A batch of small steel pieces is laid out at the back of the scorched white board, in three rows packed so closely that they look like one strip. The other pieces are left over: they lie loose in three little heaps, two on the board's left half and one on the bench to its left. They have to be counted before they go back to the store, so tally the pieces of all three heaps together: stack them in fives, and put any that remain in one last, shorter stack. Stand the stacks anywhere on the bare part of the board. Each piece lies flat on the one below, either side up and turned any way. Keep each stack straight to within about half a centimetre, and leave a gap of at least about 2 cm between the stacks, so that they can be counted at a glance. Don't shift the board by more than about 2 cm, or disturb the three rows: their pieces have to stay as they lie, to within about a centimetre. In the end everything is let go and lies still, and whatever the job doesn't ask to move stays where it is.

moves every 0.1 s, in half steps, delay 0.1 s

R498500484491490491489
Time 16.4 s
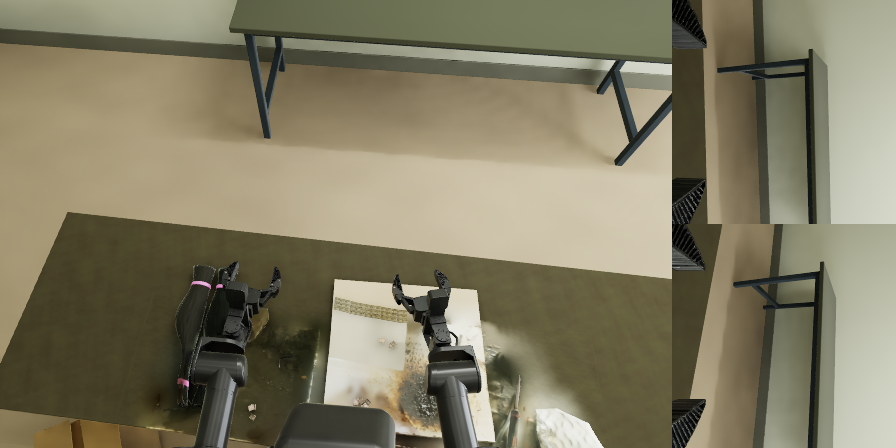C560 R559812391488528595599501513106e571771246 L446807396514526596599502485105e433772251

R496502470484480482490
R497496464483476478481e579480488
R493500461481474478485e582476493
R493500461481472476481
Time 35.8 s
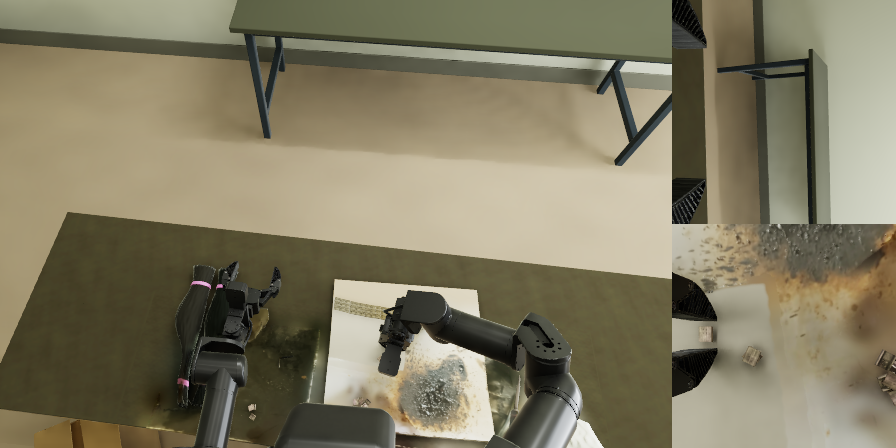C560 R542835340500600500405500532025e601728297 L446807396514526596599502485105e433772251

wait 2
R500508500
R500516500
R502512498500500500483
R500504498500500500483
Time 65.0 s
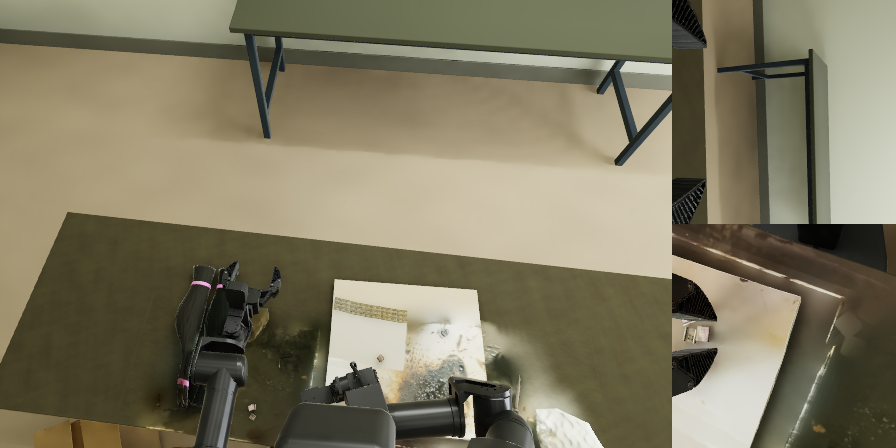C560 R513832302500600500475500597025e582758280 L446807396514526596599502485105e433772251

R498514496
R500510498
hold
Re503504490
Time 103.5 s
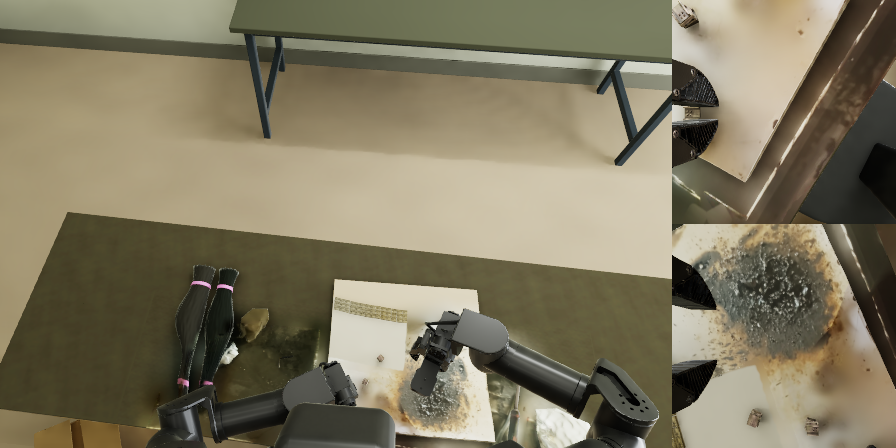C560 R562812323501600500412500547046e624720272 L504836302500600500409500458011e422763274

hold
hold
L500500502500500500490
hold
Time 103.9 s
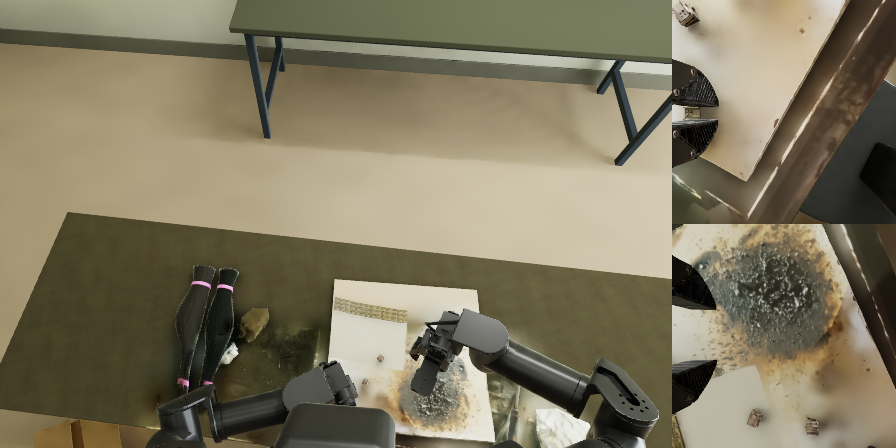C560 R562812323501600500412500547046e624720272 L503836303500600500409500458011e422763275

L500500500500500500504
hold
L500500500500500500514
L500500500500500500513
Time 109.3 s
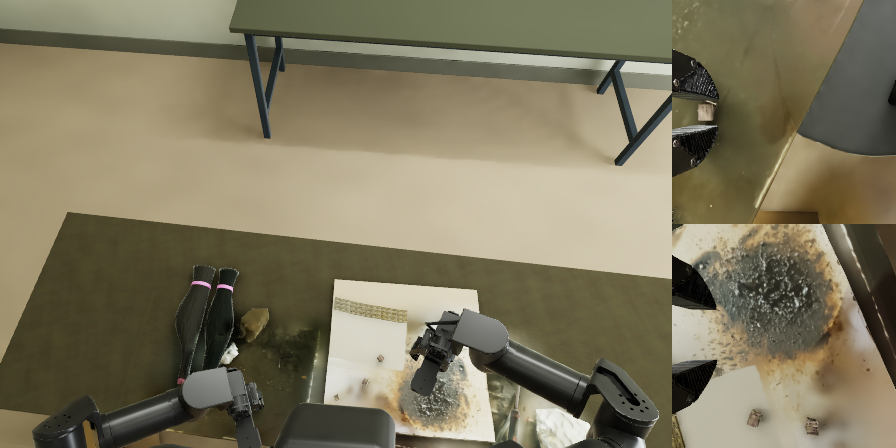C560 R562812323501600500412500547046e624720272 L443841299499600500405499468023e380733262

L498502500500500500485
L498502500500500500485
L498500500500500500489
L500500500500500500495
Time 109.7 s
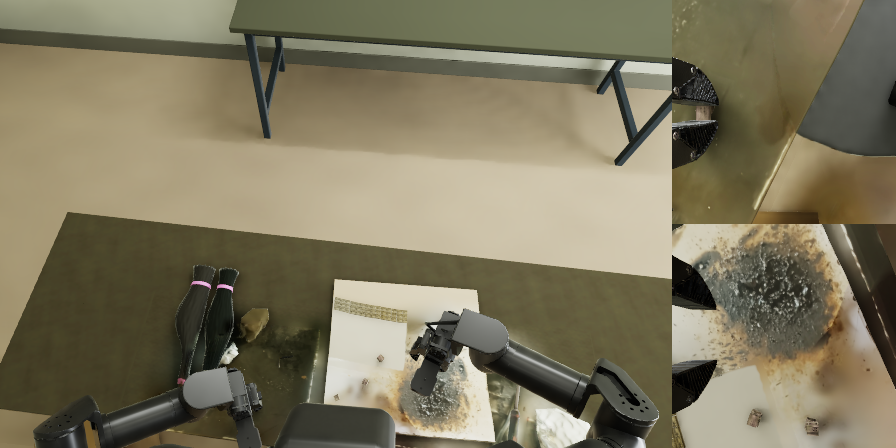C560 R562812323501600500412500547046e624720272 L443841299500600500405500468014e380733262

L500500500500500500495
L500500500500500500495
L500486500
L500472500
L529456506500504500490
L556446513502506500490
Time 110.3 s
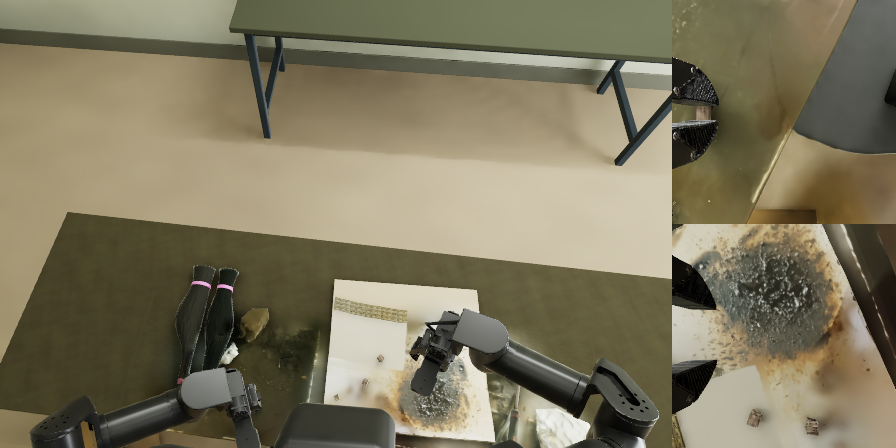C560 R562812323501600500412500547046e624720272 L444837298498600499405498469013e381733263

L579462516503506496504
L578480514502504498500
L572490511502504500490
L572496511502504498490
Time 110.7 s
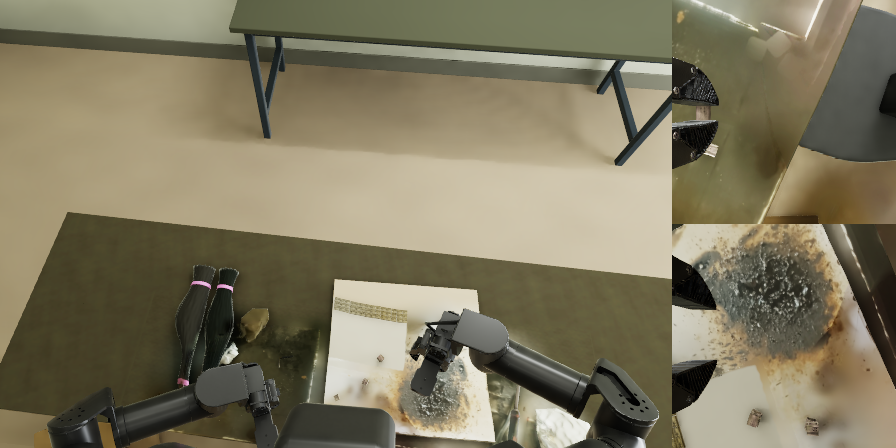C560 R562812323501600500412500547046e624720272 L457832300499600500404499472013e385738267

L570498511500504498504
L568498511500504500500
L568498511502504500490
L572500511502504500490
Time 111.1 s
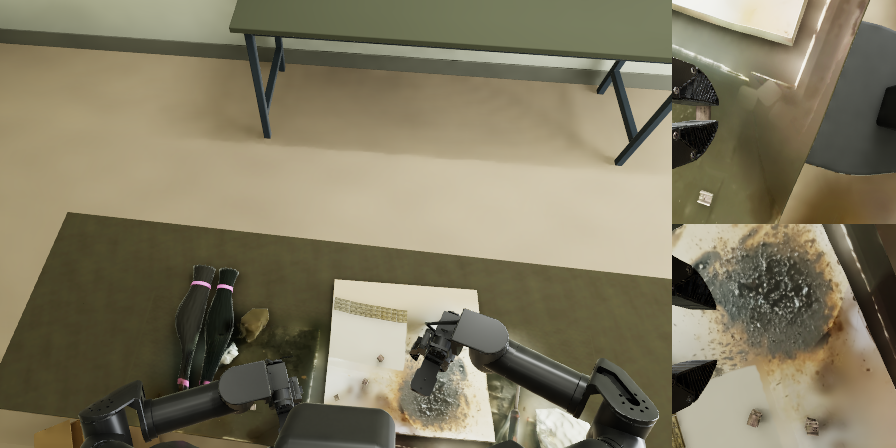C560 R562812323501600500412500547046e624720272 L473832302500600500403500475013e395747273

L566500510500504500504
L568500509
L570500511500504500490
L566498510
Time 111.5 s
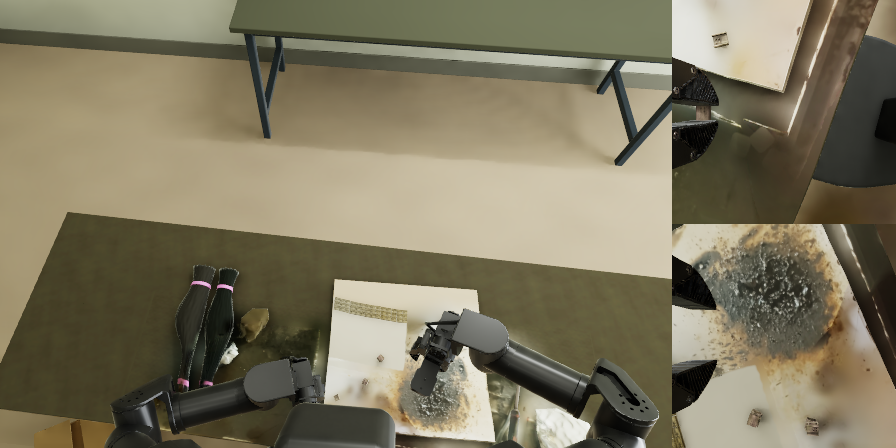C560 R562812323501600500412500547046e624720272 L485832303500600499403499477013e405753277

L554500509502504500504
L543502508502504500500
L535502508500504500490
L519500508
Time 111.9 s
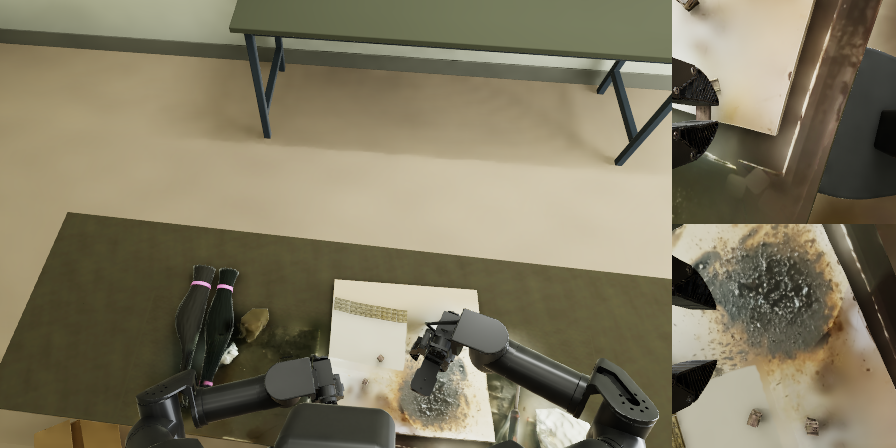C560 R562812323501600500412500547046e624720272 L496832304500600500402500480013e414757280

L517500504500502500504
L519502504500504500500
L521502503500504500490e517494522
L515502504e513492523
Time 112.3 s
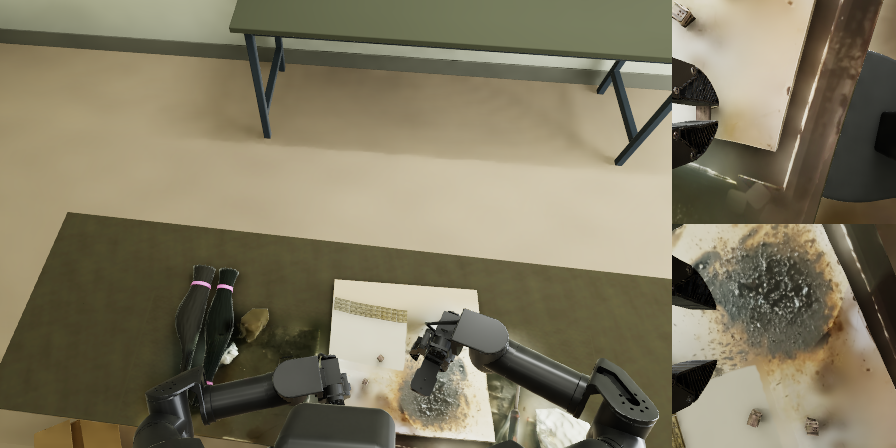C560 R562812323501600500412500547046e624720272 L500833304500600499401500483013e418757282

L509500507502502502504
L507506505
L506510503500500500490
L504512503
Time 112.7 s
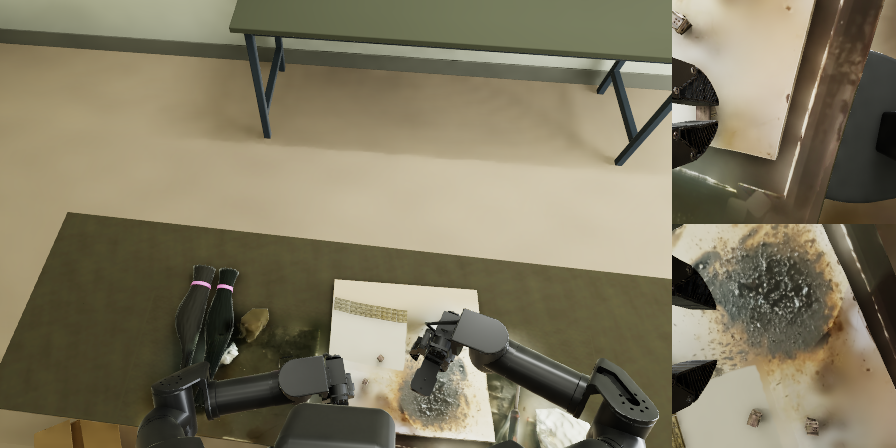C560 R562812323501600500412500547046e624720272 L502834305499600500401499484013e419756284

L504508501500500500504
hold
L502500500500500500490
hold
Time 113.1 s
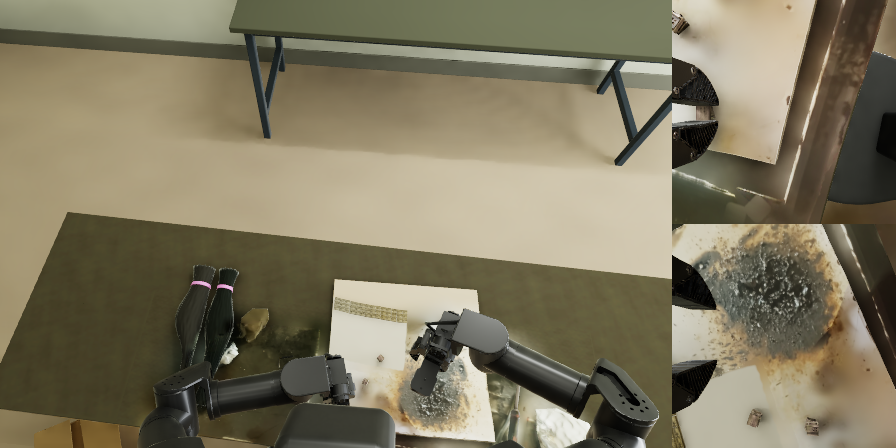C560 R562812323501600500412500547046e624720272 L502835305499600500401499483013e420757285

L500500502500500500504
L500500500500500500514
L500500500500500500512
L500500500500500500509
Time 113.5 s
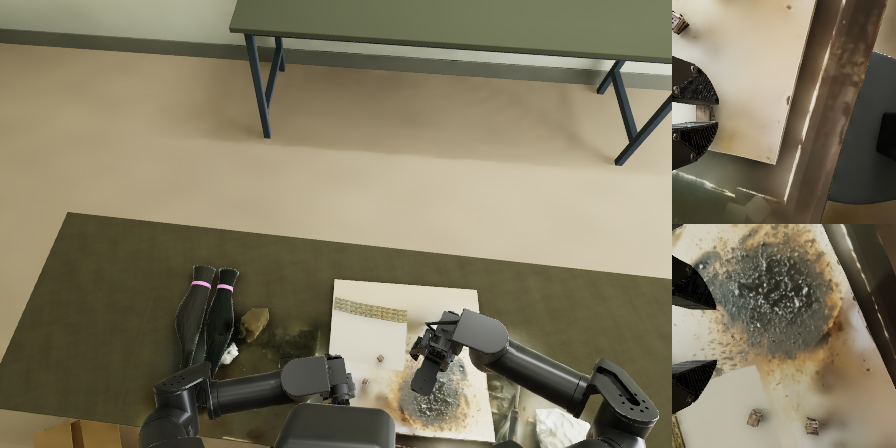C560 R562812323501600500412500547046e624720272 L502835305499600500401499483022e420757285

hold
hold
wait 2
L498486500
L498472500502502500500
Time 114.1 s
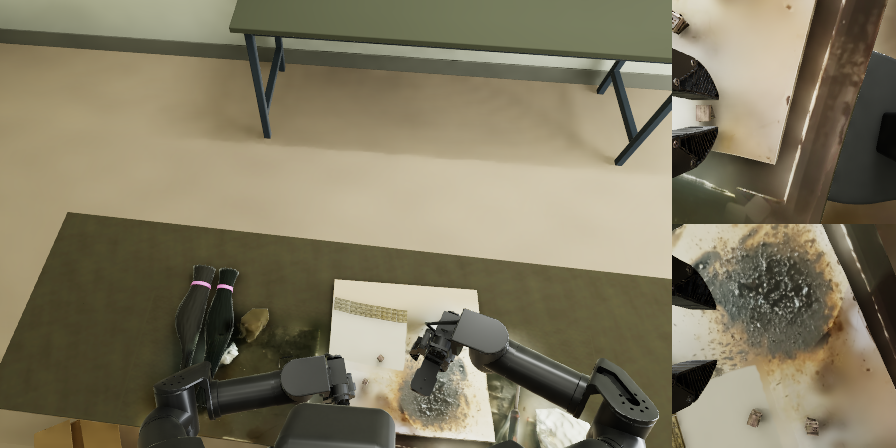C560 R562812323501600500412500547046e624720272 L502835305499600499401499484024e419756284

L470472500
L439480500502504498500
L437490500
L443492499500504500500
